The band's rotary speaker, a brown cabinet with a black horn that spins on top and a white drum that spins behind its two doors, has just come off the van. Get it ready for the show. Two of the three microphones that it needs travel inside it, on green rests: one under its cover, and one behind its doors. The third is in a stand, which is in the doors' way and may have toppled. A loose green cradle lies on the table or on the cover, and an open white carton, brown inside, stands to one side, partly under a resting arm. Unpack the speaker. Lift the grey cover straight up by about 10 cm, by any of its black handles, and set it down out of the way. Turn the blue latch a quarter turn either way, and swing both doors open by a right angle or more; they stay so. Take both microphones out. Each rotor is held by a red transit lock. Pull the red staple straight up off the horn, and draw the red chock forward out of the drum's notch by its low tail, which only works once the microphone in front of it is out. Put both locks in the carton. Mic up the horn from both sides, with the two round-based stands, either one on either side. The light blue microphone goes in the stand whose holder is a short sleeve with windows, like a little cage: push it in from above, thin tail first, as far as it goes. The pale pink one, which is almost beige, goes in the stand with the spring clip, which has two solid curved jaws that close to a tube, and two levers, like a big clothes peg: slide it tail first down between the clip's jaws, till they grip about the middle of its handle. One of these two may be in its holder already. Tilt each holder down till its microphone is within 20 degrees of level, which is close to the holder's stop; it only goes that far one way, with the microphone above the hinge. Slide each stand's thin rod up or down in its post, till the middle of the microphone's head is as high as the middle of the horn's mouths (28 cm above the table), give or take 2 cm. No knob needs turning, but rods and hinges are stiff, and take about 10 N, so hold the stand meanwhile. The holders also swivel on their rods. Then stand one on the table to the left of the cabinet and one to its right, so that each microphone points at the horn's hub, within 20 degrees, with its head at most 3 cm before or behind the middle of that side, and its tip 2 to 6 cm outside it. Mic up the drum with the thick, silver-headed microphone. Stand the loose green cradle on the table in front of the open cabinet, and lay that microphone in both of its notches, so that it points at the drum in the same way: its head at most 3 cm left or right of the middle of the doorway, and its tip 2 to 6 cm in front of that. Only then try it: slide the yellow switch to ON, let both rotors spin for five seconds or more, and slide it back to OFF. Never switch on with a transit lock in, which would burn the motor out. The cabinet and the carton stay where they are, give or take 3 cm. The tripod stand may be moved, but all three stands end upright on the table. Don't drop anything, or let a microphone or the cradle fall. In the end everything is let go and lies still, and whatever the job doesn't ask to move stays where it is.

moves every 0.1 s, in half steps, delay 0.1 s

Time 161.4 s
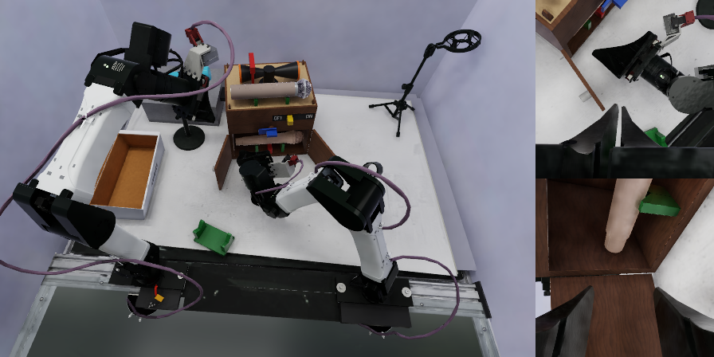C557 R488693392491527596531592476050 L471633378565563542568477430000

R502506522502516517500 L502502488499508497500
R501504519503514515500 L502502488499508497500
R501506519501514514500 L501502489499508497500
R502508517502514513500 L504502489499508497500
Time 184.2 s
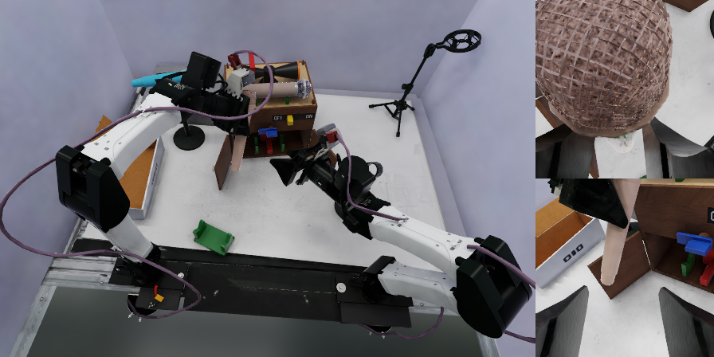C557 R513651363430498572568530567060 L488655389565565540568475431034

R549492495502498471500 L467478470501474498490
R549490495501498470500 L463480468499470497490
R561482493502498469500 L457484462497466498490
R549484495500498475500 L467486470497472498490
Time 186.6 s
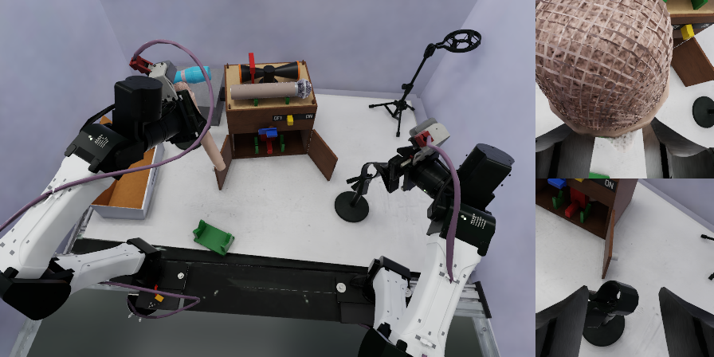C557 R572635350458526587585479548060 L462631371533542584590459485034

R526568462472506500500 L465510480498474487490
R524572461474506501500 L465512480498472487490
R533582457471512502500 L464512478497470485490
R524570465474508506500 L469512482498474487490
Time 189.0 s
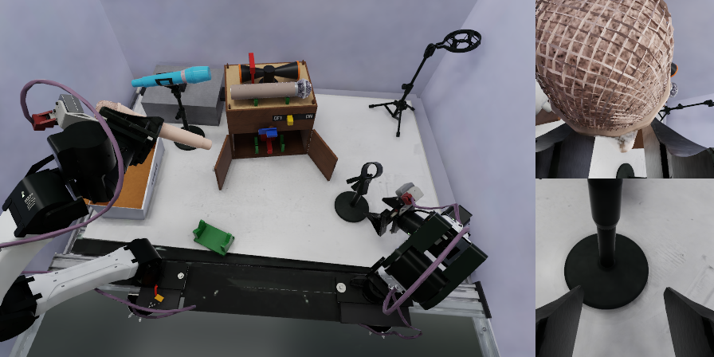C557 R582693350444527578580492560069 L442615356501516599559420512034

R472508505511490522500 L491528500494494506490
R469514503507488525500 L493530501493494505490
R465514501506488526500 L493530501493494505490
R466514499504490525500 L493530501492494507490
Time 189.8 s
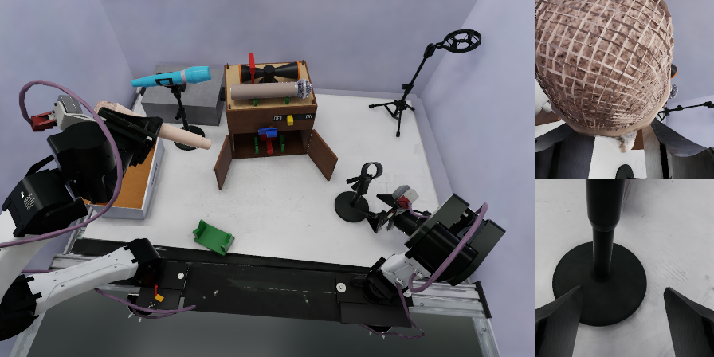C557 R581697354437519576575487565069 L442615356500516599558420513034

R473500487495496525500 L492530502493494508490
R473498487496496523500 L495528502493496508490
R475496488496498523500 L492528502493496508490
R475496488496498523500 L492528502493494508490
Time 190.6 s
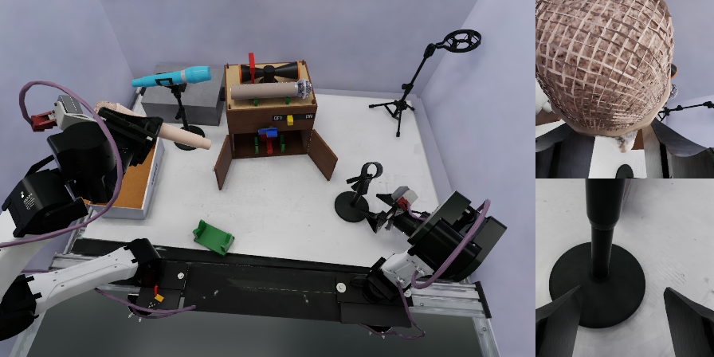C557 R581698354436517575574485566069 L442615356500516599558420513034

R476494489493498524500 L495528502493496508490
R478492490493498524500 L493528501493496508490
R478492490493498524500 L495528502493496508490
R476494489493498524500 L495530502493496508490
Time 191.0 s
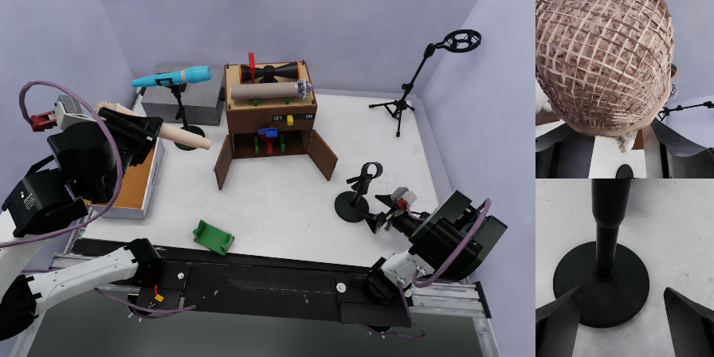C557 R580698354436517575574486566069 L442615356500516599558420513034

R478494490493498524500 L495528502493496508490
R478494490493498524500 L493528501493496508490
R476494489493498524500 L493528501493496508490
R476494489493498524500 L495528502493496508490
R476494489493498524500 L495528502493496508490
R476494489493498524500 L495528502493496508490
R476494489493498524500 L494530503493496508490
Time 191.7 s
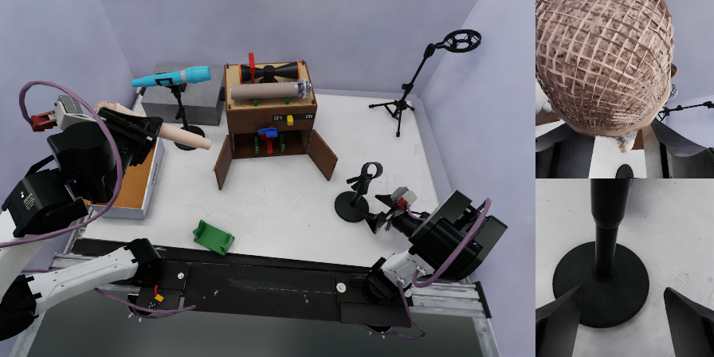C557 R580698354436517575574486566069 L442615356500516599558420513034

R476494489494498522500 L495528502493496508490
R479496488494498519500 L495528502493496508490
R479498488494498519500 L495528502493496508490
R481498489495498518500 L495528502493496508490
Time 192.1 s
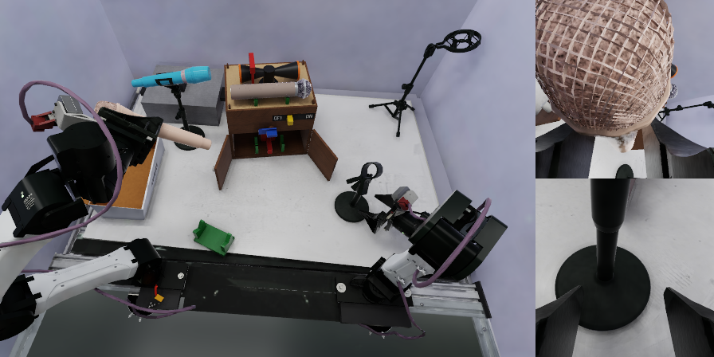C557 R580697354436515575574488566069 L442615356500516599558420513034

R481498489496498516500 L495528502493496508490
R471502498495490518500 L495528502493496508490
R459504507492482518500 L495528502493496508490
R452508512491476520500 L495528502493496508490
R457506519490474517500 L495528502494496506490
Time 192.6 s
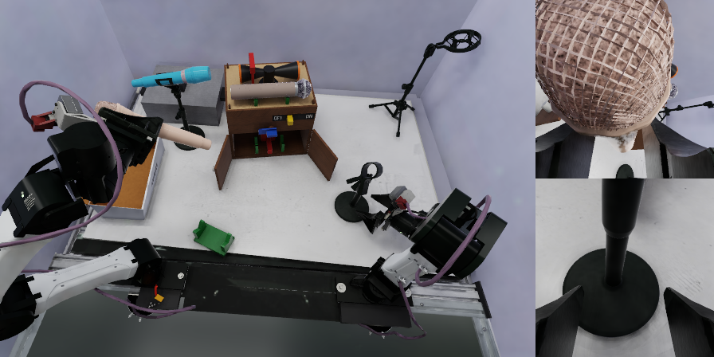C557 R577698354433515572572490569069 L442616356500516599559420513034

R469502522491478516500 L493526501494496506490
R474498522494480515500 L493526501494496506490
R473500515492482514500 L493522501494496506490
R471502511491484516500 L495520502495496504490
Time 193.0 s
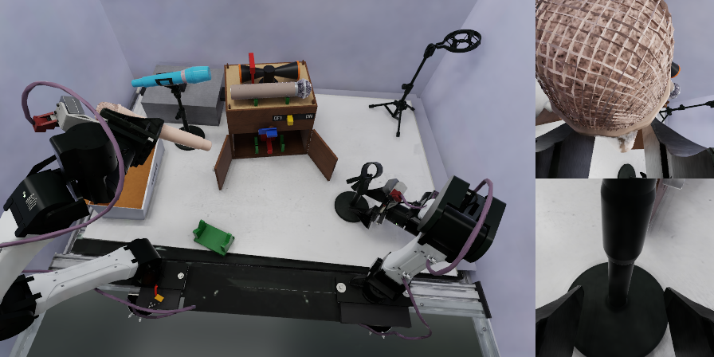C557 R572699358423515562562493578069 L442616356500517599559420513034

R475502504492488514500 L495520502495496504490
R483500497492494514500 L495520502495496504490
R490498497493498512500 L495520502495496504490
R494496499495498513500 L495520502495496504490
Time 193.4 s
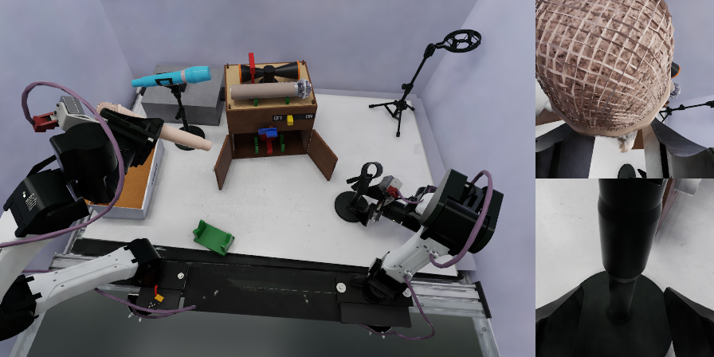C557 R570700359420515557557494582069 L442617356500517599559420513034

R495496497495498513460 L495520502495496504490
R493496496493498512460 L494514499495496504490
R491496495493498512460 L494508499
R491496492493500512469 L496502500
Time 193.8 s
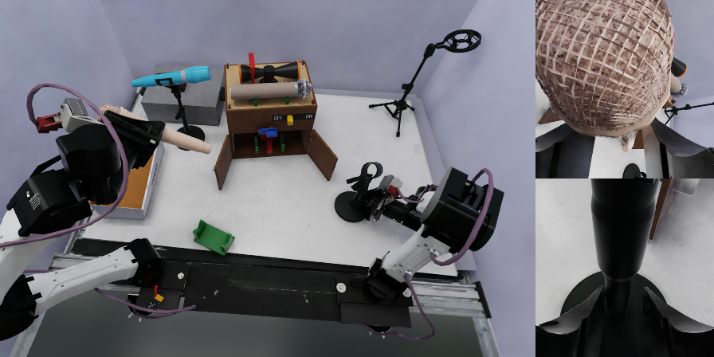C557 R570700360419515557557494582030 L442619356499518598560422515034

R492496493493500512474 L496500500
R493498496496500511484
R493498496497500510484
R493498496497500510484
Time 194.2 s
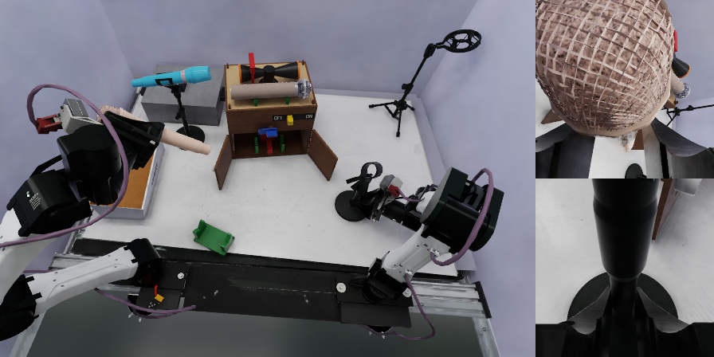C557 R570700359419515557557497582017 L441619356498519598561422516034

R493498496497498510490
R492498493498498508490
R492496493498498508490
R493496496500498509490
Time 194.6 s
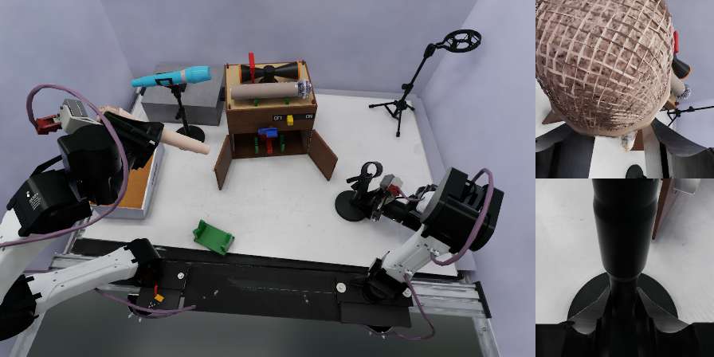C557 R570700359419515557557497582017 L441619356497519598561422517034

R493484496500498509490
R492470498500500512490
R493452501502500513490
R494436503506500515490
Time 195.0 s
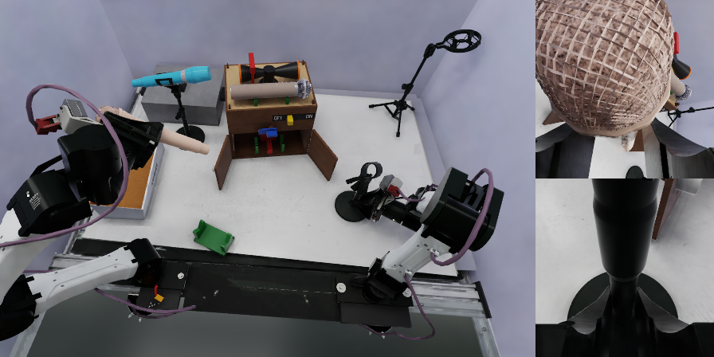C557 R569700359419515557557497582017 L441620356497519598561423517034

R489422503508498518490
R487416502508498523490
R487430502504496525490
R489438503505496524490
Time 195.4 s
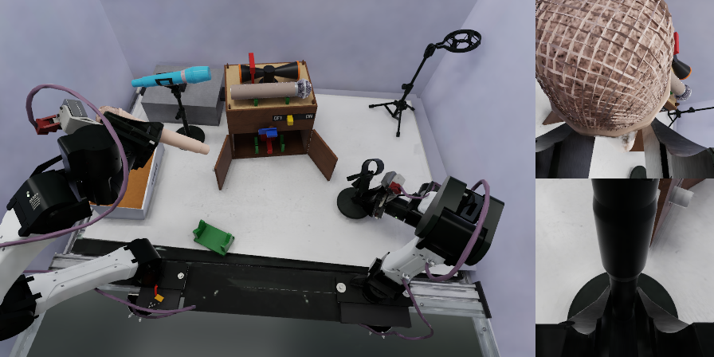C557 R570695359420516558558494582017 L441620356497519598561423517034

R490448506507496525490
R488454505508496523490
R490456506508496523490
R492456507511496522490
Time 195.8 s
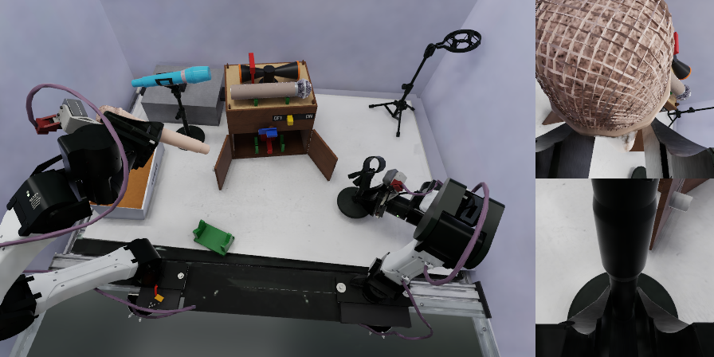C557 R570693359420516557558496582017 L441619356497519598561423517034

R492454507511496522490
R491456508511498522490
R491458508509498521490
R491458508508498523490
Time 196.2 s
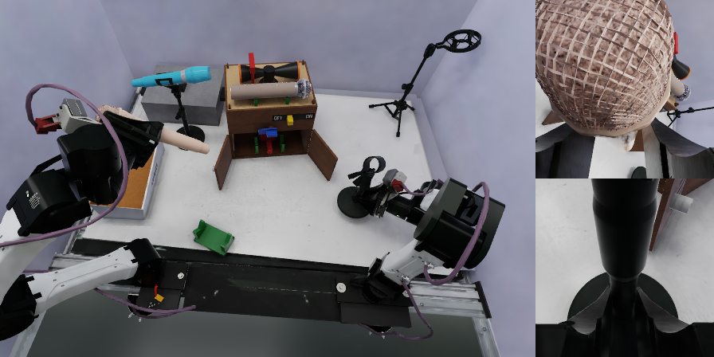C557 R570693359419516557557496582017 L441619356497519598561422517034

R492458507508498523490
R470460504507492520490
R468460505509496521490
R447460505508494518490
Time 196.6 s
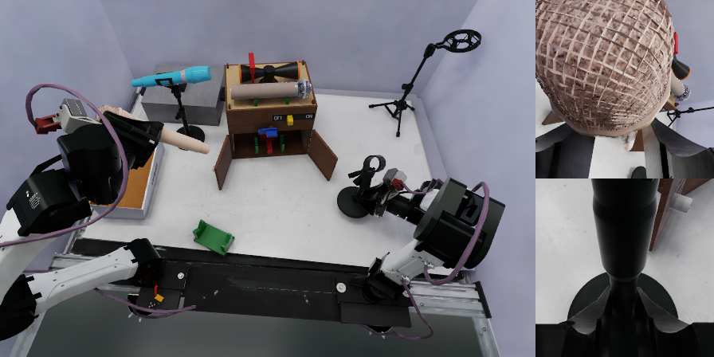C557 R569692359419516556557497582017 L441619356497519598561422517034

R427462503506496517490
R409460511506492515490
R425456520508492511490
R414454523509494508490
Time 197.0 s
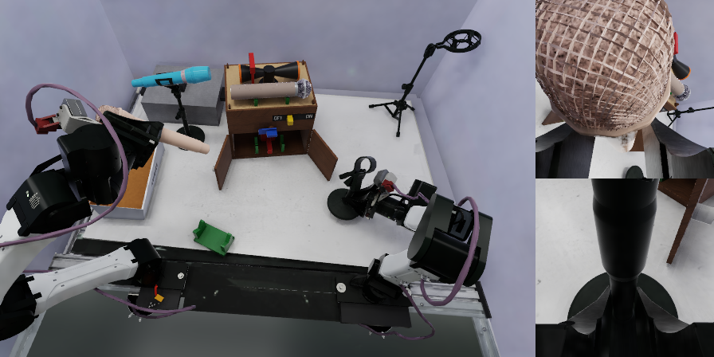C557 R561693358418514555556501583017 L441619356497519598561422517034

R405454522510496506490
R424456524511500504490
R429460531512506502490
R439464539512514502490
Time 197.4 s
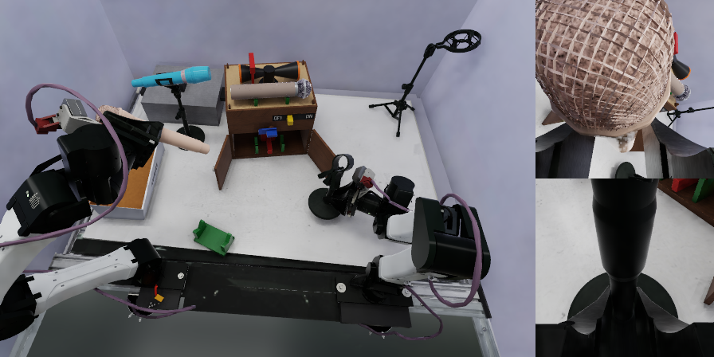C557 R546691357413513548549503587017 L441619356497519598561422517034

R451470541513516501490
R440468537514516503490
R441462543516522504490
R451460546520522505490
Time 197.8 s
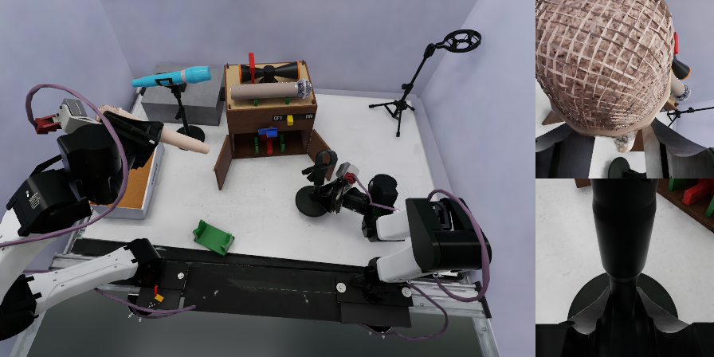C557 R535691359414515549550504587017 L441619356497519598561422517034

R449454545521522507490
R453448554523526508490
R438440557524532511490
R419428558529532514490
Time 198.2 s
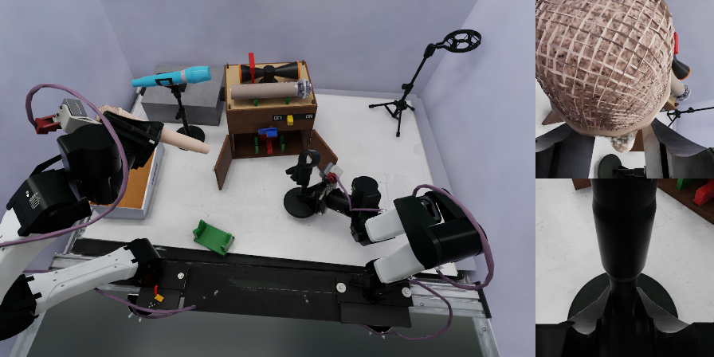C557 R526693359417519552554505584017 L441619356497519598561422517034

R428420563530532517490
R428408570532540520490
R427400572532546525490
R430398566533544528490
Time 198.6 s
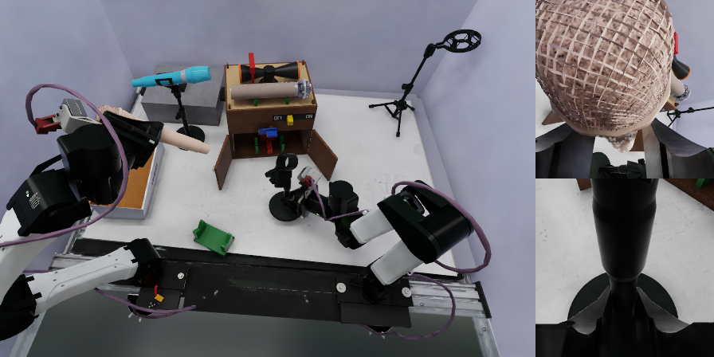C557 R514696358421524557559504581017 L441619356497519598561422517034

R422400557530546528490
R423400555528552532490
R428398554528552532490
R422402548524554534490
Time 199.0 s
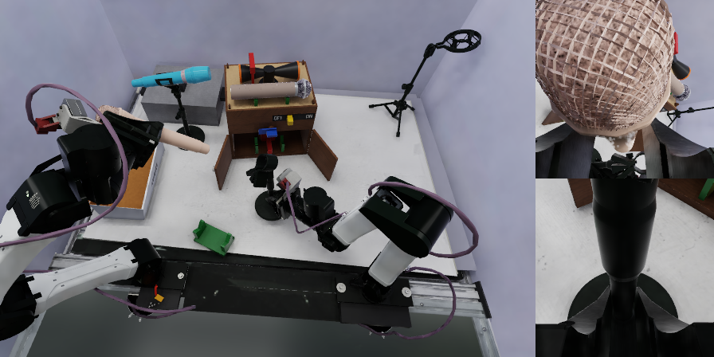C557 R502696358429524566568499573017 L441619356497519598561422517034

R426408546520558534490
R436414544518556533490
R451442539515548527490
R470470536512544523490
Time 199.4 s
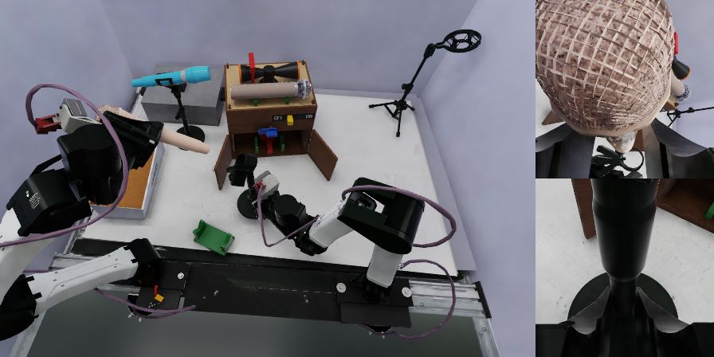C557 R490694359439520577578496562017 L441619356497519598561422517034

R487472539512538520490
R493480533511530522490
R492468530513522526490
R491468527511518525490
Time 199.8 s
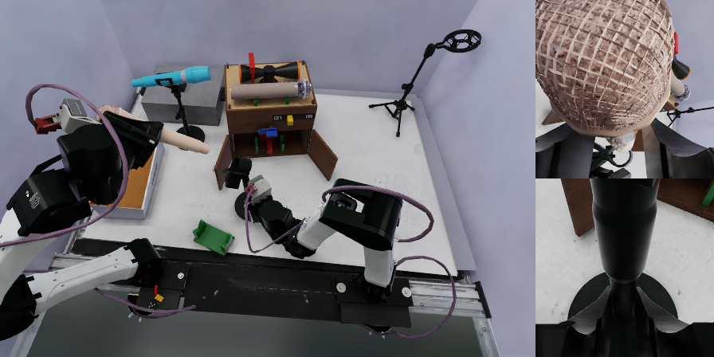C557 R489699360448522583584494554017 L441619356497519598561422517034

R492478526512516520490
R494486522509514517490
R495490520510512515490
R496496519508512511490
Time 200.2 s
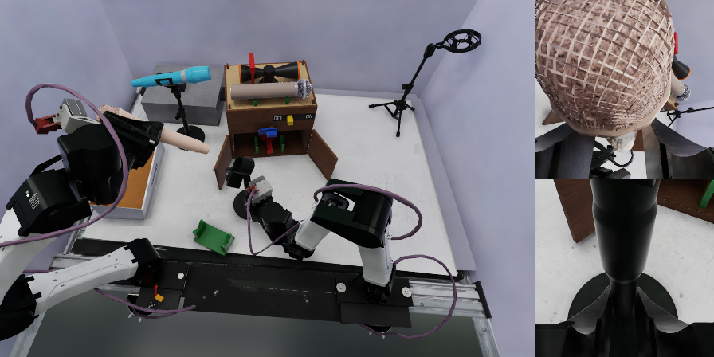C557 R488700361449518584585497552017 L441619356497519598561422517034

R497500517507510508490
R498506515505510507490
R500510516504510505490
R502514513503510502490
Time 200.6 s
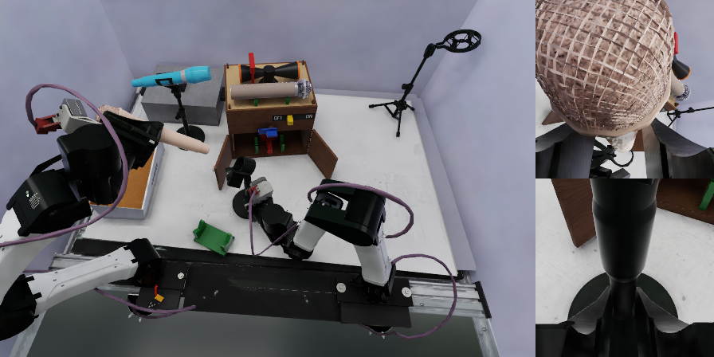C557 R488700362450515585586499551017 L441619356497519598561422517034

R505518512501510498490
R506518510499508497490
R504518509499508497490
R506518510499508497490
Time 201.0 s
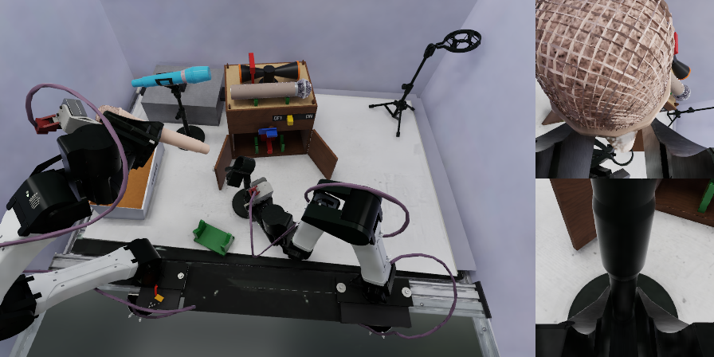C557 R488700362450513586586499551017 L441619356497519598561422517034

R506518510499508497490
R504518509499508497490
R504518509499508497490
R506518510499508497490
R506518510499508497490
R506518510499508497490
R504518509499508497490
R504518509499508497490
R505518507499508497490
R506518506497506496490
R507518504497506496490
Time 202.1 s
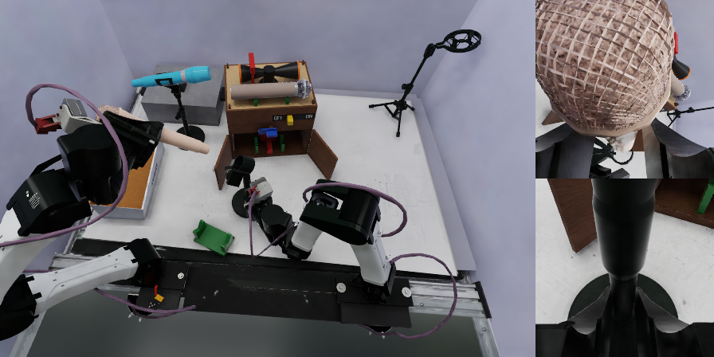C557 R488700362451512586587499550017 L441619356497519598561422517034

R506518506497506496490
R507518504497506496490
R507518504497506496490
R507518504497506496490
R507518504497506496490
R507518504497506496490
R507518504497506496490
R507518504497504496490
R508518502496504495490
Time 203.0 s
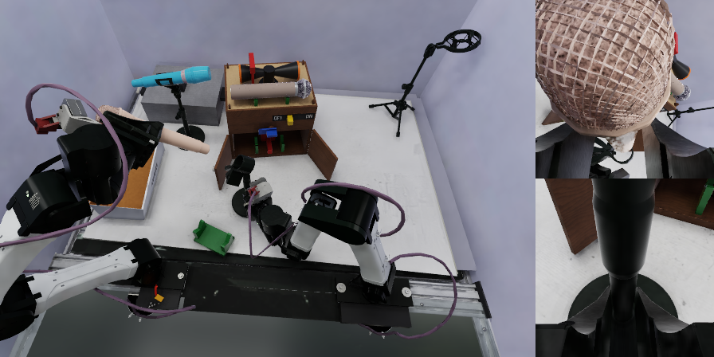C557 R487700363452511587587499549017 L441619356497519598561422517034

R508518502496504495490
R508518502496504495490
R508518502496502495490 L515512502
R508518502496504495490 L529526502
R508518502496504495490 L541540505498496499490
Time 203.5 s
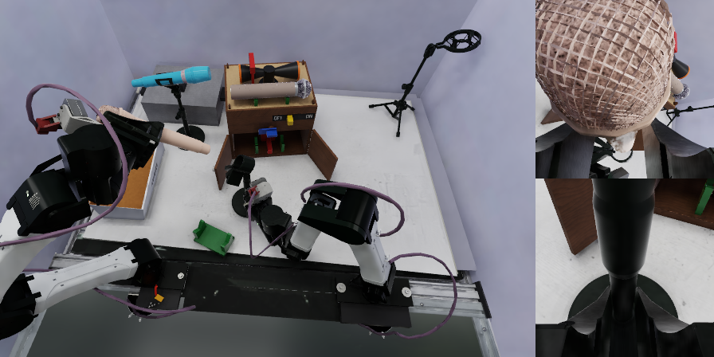C557 R487700363452511587587499549017 L441619356498519598561422517034

R508518502496504495490 L541554512497490501490
R508518502496502495490 L526548515497486501490
R508518502496502495490 L519544515499486502490
R506518501496502495490 L511534513503486499490
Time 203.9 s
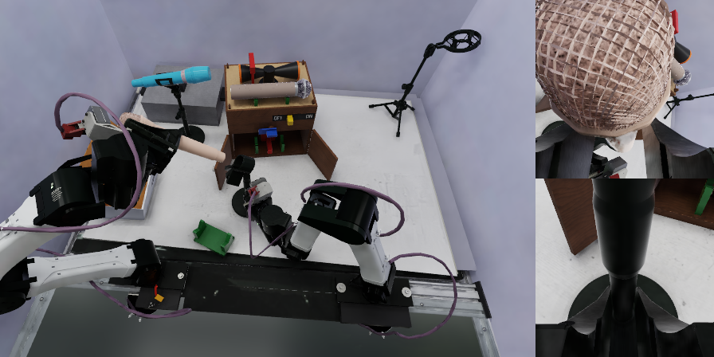C557 R487700363452511587587499549017 L449624355502521598561422515034

R506518501496502495490 L513530510503488499490
R506518501496502495490 L515530511502490501490
R506518501496502495490 L514526512502490501490
R508518502496502495490 L510526510501490503490
